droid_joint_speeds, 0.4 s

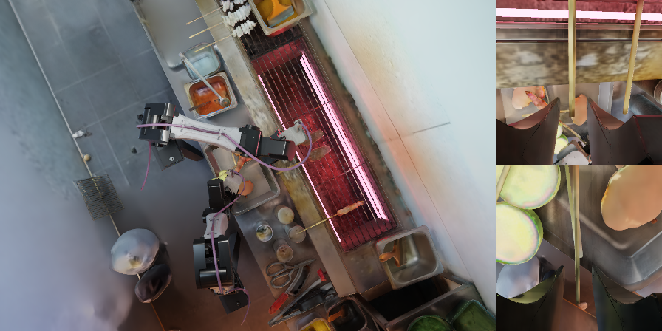R joints 71 113 39 1 10 28, 107 -16 46, 26 23 -94, 66 -75 0, 27. L joints -35 103 79 -38 -8 -37, 343 51 252, 46 -17 -87, 2 -98 20, 26. Camera 221 12 1364, 2 4 -100, 91 -42 0

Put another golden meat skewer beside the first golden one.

[0.00, 0.00, 0.00, 0.00, 0.00, 0.00, 0.69, 0.00, 0.00, 0.00, 0.00, 0.00, 0.00, 0.69]
